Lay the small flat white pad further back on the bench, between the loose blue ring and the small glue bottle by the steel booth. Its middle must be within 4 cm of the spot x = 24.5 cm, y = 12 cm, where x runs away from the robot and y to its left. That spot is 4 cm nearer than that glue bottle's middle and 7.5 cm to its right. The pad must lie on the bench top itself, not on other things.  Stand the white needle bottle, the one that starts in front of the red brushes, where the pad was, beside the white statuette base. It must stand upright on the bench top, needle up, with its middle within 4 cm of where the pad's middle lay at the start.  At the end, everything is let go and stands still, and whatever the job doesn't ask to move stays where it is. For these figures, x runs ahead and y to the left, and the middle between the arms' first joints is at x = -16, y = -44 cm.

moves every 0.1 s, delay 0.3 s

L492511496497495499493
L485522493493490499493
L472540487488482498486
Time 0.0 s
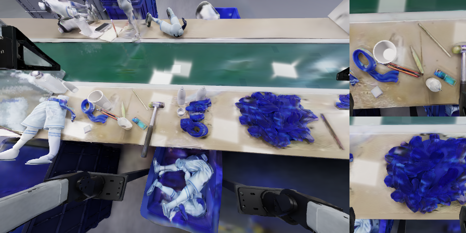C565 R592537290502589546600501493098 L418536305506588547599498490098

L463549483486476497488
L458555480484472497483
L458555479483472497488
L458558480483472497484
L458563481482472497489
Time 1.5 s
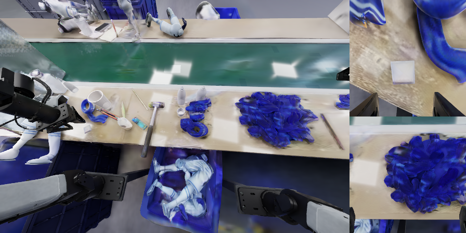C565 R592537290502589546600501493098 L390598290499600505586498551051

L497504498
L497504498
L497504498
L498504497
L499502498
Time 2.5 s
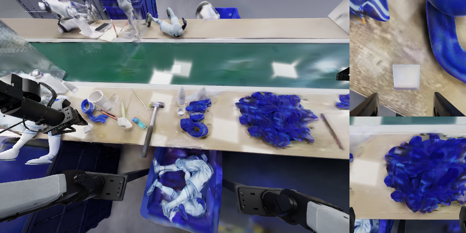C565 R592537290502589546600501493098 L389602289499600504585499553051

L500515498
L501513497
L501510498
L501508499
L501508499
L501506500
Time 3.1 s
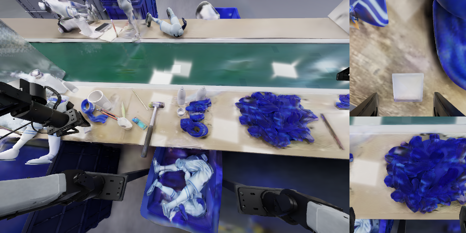C565 R592537290502589546600501493098 L389606289498600504584499554051

L501506499
L501505500
L501504499
hold
hold
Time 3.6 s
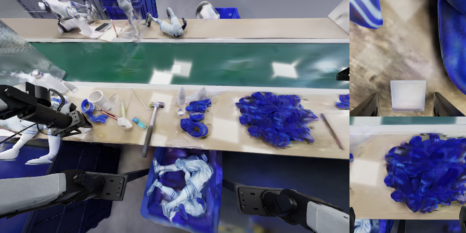C565 R592537290502589546600501493098 L389609289498600504584499554051

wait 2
L500500500499501500495
L500500500499501500495
L500500501500501500494
L501500501500500499494
L501500501500500499494
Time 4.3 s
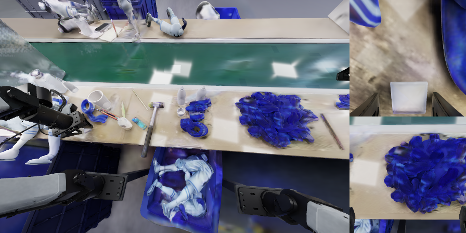C565 R592537290502589546600501493098 L389610289498600503584500554048

L501500501500500499494
L501500501500500499494
L501500501500500500494
L501500501500500500494
L501500501500500500494
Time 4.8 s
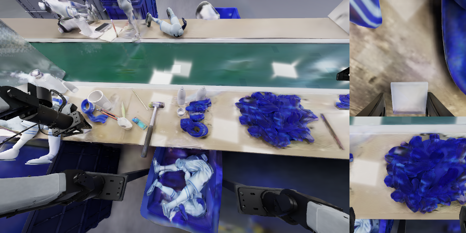C565 R592537290502589546600501493098 L389610289498600503584500554037

L501500501500501500494
L501500501500501499494
L501500501500501499494
L501500501500500500495
L500499501500500500507
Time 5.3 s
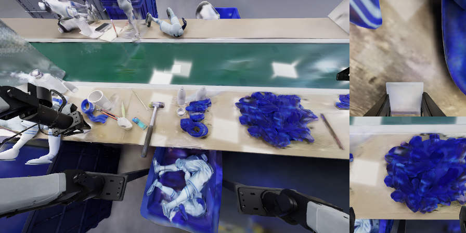C565 R592537290502589546600501493098 L389610289498600503584500554030

L500500500
hold
hold
hold
L501493500
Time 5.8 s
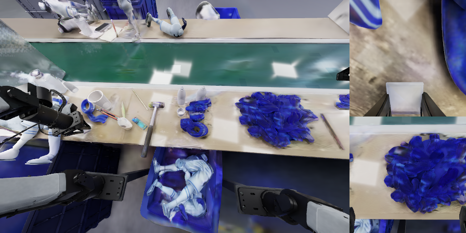C565 R592537290502589546600501493098 L389610289498600503584500554029

L501485500
L500469501
L497454505503500501500
L491437516507501503500
L487428522508503504500
L481444540507507504500
L476462555507510504500
L475484564504513502500
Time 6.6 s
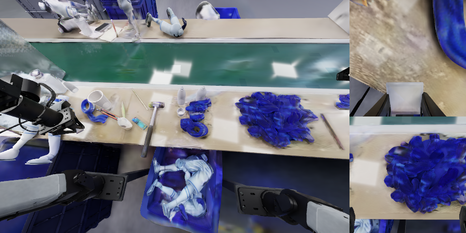C565 R592537290502589546600501493098 L390598287502600497585500553029

L478495563501514500500
L480496566501516500500
L481494568502517501500
L481494569503517501500
L482495569503517501500
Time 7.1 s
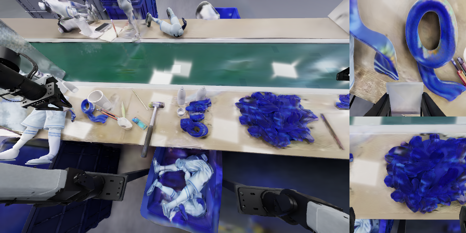C565 R592537290502589546600501493098 L378588309499600501589500545029

L485513559503515501500
L489530550504513501500
L498539529502510500500
L502539517502507500500
L507529508502505500500
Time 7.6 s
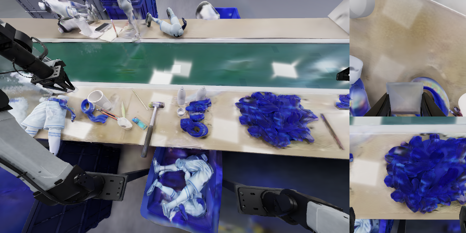C565 R592537290502589546600501493098 L368592335499600501596500529029

L509525502500503499500
L510518502500503498500
L509513503500503499500
L509510503500503499500
L509508503500503499500
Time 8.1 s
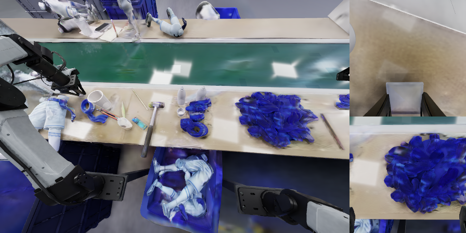C565 R592537290502589546600501493098 L366607340499600503597501524029

L509506503
L509504503
L509503503
L508502504
L509502504
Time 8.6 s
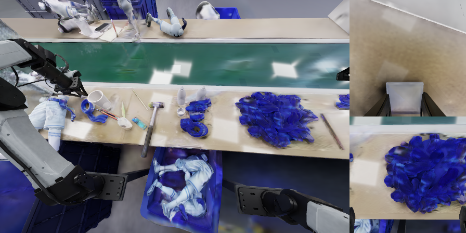C565 R592537290502589546600501493098 L366610339499600503597501524029

L508502504
L508502504
L508502504
L508502504500502499516
L508502503500502499516
L508502503500502499509
L507502503
L504502501
L502502500
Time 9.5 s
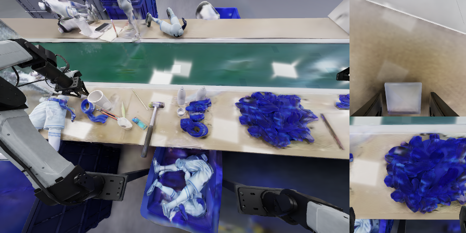C565 R592537290502589546600501493098 L367610340498600503597501523044

L502487500502500499500
L501472500505500500500
L501446499509500501500
L500419498513500503500
L509406486519503505507
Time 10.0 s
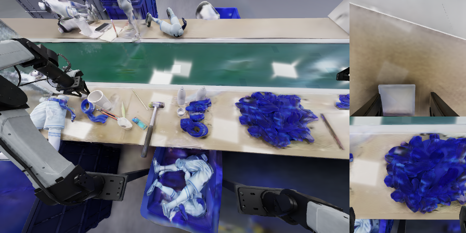C565 R592537290502589546600501493098 L368610341499600503598500522044

L517405474524505506507
L529424454523508504511
L536444444520510503508
L541459439518511502511
L542464439518511502508
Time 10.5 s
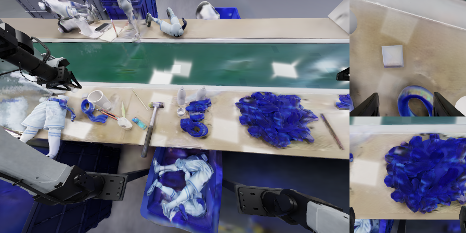C565 R592537290502589546600501493098 L374588334498598519598498517052

L543464441519511502511
L545465443519512502507
L552475452517512502506
L560485458514512501500
L568497463510512500500
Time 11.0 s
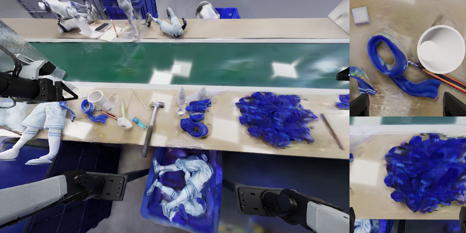C565 R592537290502589546600501493098 L394574309501592540600498502070

L569502466508509498500
L560505470506505498500
L547505474505500499500
L531503480504495499500
L520502486504492500500
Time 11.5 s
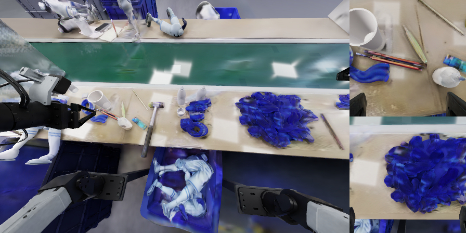C565 R592537290502589546600501493098 L423571292513584553597500477074

L507499493504490500500
L500496497505490500500
L494494501505490500500
L493494502505492500500
L493494503504493500500
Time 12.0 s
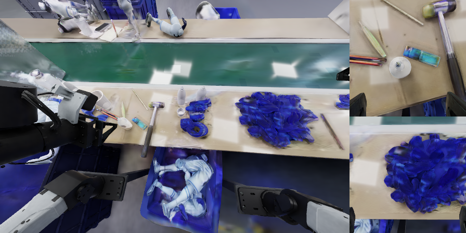C565 R592537290502589546600501493098 L439574284519582554595499469074

L493494502504495500500
L494494502504496500500
L494494502504496500500
L495495502504496500500
L496497501502497500500
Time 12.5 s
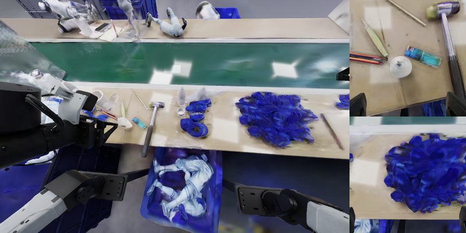C565 R592537290502589546600501493098 L439574284516582555596499473074

L497499501
hold
hold
L501514506501500500500
L502527511502500500500
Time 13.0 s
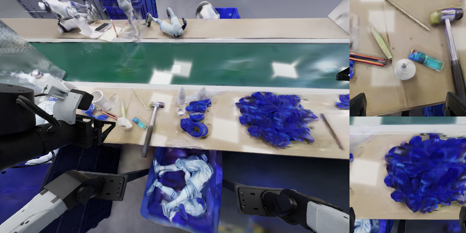C565 R592537290502589546600501493098 L438573284515580558597500476074

L500528508
L499531508499501501500
L499532512501500500500
L499531508
L500529505498502501500
L501524507
